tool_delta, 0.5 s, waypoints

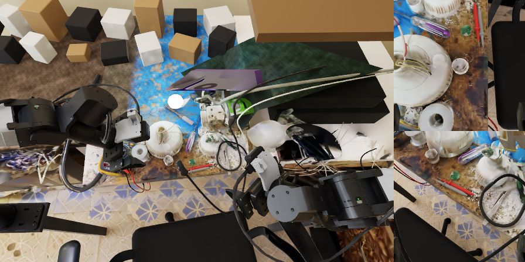R 116 534 147, -58 66 47, 70 12 70, 97. L -154 542 238, 59 81 9, 17 -1 -99, 97. Camera 678, 0 88 47, 100 0 0

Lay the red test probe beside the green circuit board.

R500500500500500500501 L485507489499508505501
